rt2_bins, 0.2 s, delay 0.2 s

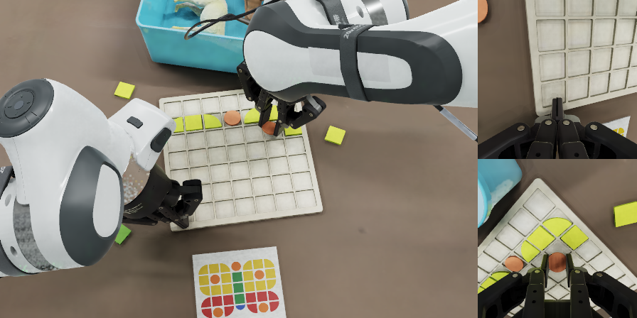R 486 -12 30, -14 9 -99, -55 -84 0, 24. L 330 104 19, 7 -36 -93, 16 -92 37, 0. Camera -2 1 860, 46 3 -89, 7 -100 0

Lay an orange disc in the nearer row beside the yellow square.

0 128 128 124 128 128 128 254 128 128 128 128 128 128 254
